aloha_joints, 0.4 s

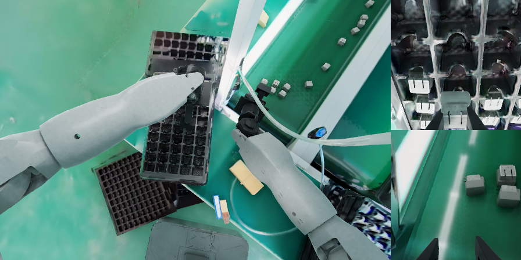R joints -43 -21 72 64 -82 1 -48, 755 -77 32, 80 -14 -58, -23 -97 -10, 29. L joints 69 37 -89 -82 -38 -35 66, 665 131 158, 17 2 -99, -7 100 1, 17. Camera 404 68 918, 20 5 -98, 19 -98 -1
[1.208, 0.638, -1.548, -1.429, -0.655, -0.604, 1.158, 0.19, -0.747, -0.364, 1.252, 1.109, -1.440, 0.026, -0.844, 0.32]

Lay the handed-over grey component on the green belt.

[1.230, 0.678, -1.496, -1.489, -0.287, -0.598, 1.318, 0.11, -0.646, -0.526, 1.137, 1.494, -1.626, -0.121, -0.843, 0.35]
